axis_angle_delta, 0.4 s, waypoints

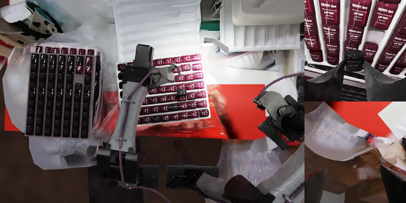R 229 -395 281, -2 1 -100, 73 -68 -2, 87. L 400 102 170, 9 -2 -100, -96 -25 -8, 30. Camera 295 -2 939, 4 6 -100, 0 -100 -6

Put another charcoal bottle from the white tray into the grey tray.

right position: 0.0 0.0 0.0; rotation: -0.83 -0.28 0.48 0.1; gripper: 8.7
left position: 4.9 10.0 2.5; rotation: -0.15 -0.13 0.98 30.9; gripper: 2.7
